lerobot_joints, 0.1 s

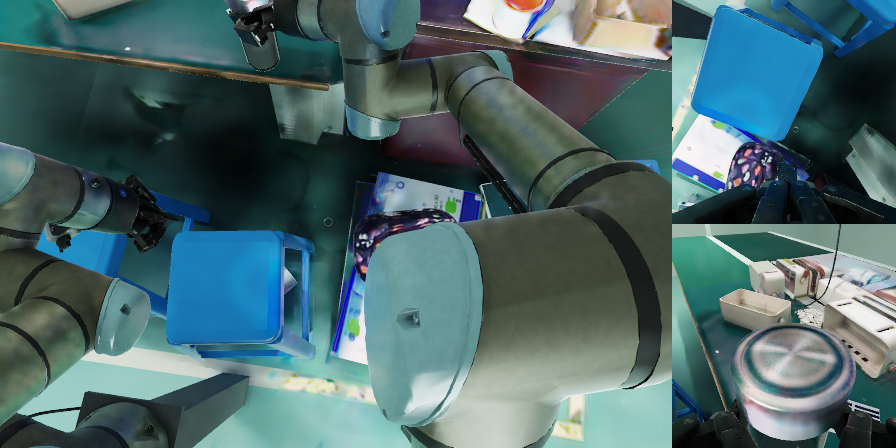R joints 106 -44 82 -177 -54 153, 725 208 931, 42 73 -54, 87 -50 0, 66. L joints 79 -90 146 -156 -102 47, 373 311 814, 14 -22 -96, 86 51 0, 1. Camera 230 1 1530, 24 3 -97, 14 -99 1
{"right_j1.pos": 105.9, "right_j2.pos": -43.9, "right_j3.pos": 82.3, "right_j4.pos": -176.9, "right_j5.pos": -54.0, "right_j6.pos": 152.9, "right_grip.pos": 75, "left_j1.pos": 78.7, "left_j2.pos": -89.8, "left_j3.pos": 145.6, "left_j4.pos": -156.4, "left_j5.pos": -101.7, "left_j6.pos": 47.3, "left_grip.pos": 1}

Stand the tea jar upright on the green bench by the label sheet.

{"right_j1.pos": 105.9, "right_j2.pos": -43.7, "right_j3.pos": 82.2, "right_j4.pos": -177.4, "right_j5.pos": -53.9, "right_j6.pos": 153.0, "right_grip.pos": 30, "left_j1.pos": 78.8, "left_j2.pos": -89.9, "left_j3.pos": 145.5, "left_j4.pos": -156.2, "left_j5.pos": -101.7, "left_j6.pos": 47.5, "left_grip.pos": 0}
